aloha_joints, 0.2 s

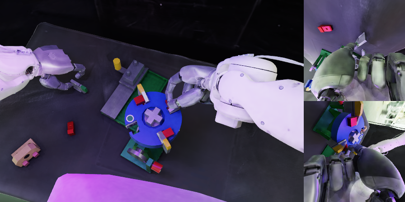R joints 125 -27 -41 96 -23 11 -19, 432 24 227, -40 51 -76, -89 0 47, 0, tips -37 -91 190, -35 -94 191, -21 -75 99, -2 -79 92, 15 -87 82. L joints 101 -58 -43 75 -102 -10 16, 500 335 74, 7 -5 -100, 94 -34 8, 23, tips -45 81 196, -43 112 197, -20 75 102, 0 77 96, 19 83 84. Camera 187 3 796, 38 9 -92, 24 -97 0
[1.771, -1.012, -0.758, 1.312, -1.776, -0.179, 0.278, 0.24, -0.045, 0.081, 0.196, -0.043, 0.112, 0.197, -0.020, 0.075, 0.102, 0.000, 0.077, 0.096, 0.019, 0.083, 0.084, 2.175, -0.467, -0.710, 1.667, -0.396, 0.194, -0.330, 0.00, -0.037, -0.091, 0.190, -0.035, -0.094, 0.191, -0.021, -0.075, 0.099, -0.002, -0.079, 0.092, 0.015, -0.087, 0.082]

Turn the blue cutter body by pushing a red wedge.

[1.771, -1.012, -0.758, 1.312, -1.776, -0.179, 0.278, 0.26, -0.044, 0.082, 0.196, -0.043, 0.112, 0.197, -0.020, 0.075, 0.102, 0.000, 0.077, 0.095, 0.019, 0.083, 0.084, 2.180, -0.480, -0.717, 1.684, -0.401, 0.197, -0.332, 0.00, -0.037, -0.091, 0.190, -0.035, -0.094, 0.190, -0.021, -0.075, 0.099, -0.002, -0.079, 0.093, 0.015, -0.087, 0.082]
